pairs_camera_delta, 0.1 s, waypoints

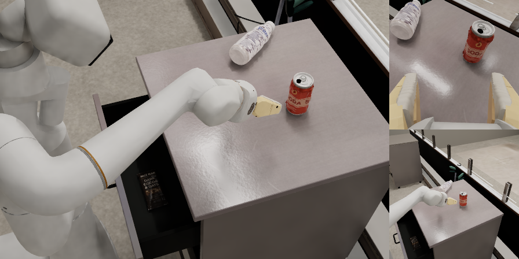R 155 -80 1213, 49 -10 87, 82 39 -42, 106. Camera 1018, 0 -62 -78

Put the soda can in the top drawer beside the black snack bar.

position x=+16 y=-6 z=+0 rotation rx=+0.3 ry=+0.1 rz=+0.2 grip=+1
